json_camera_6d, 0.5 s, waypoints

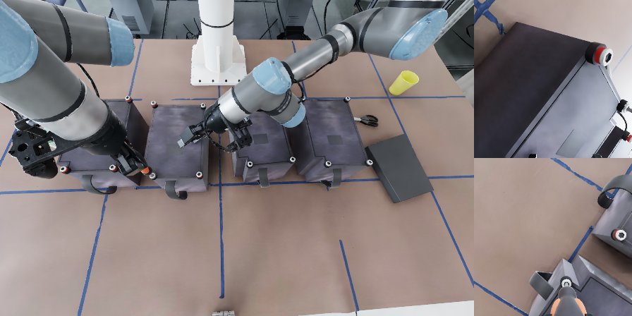R -229 6 450, 0 39 92, -58 -75 31, 34. L -143 -50 581, -73 39 56, -47 31 -83, 56. Camera 705, 5 -41 -91
{"right": {"position": [-0.229, 0.006, 0.450], "rotation": [-0.814, 0.535, -0.225, -0.580, -0.751, 0.314], "gripper": 0.034}, "left": {"position": [-0.143, -0.050, 0.581], "rotation": [0.498, 0.866, 0.039, -0.468, 0.306, -0.829], "gripper": 0.056}}

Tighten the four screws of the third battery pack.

{"right": {"position": [-0.195, -0.005, 0.431], "rotation": [-0.559, 0.768, -0.314, -0.829, -0.522, 0.198], "gripper": 0.010}, "left": {"position": [-0.141, -0.049, 0.585], "rotation": [0.503, 0.863, 0.041, -0.471, 0.314, -0.824], "gripper": 0.056}}
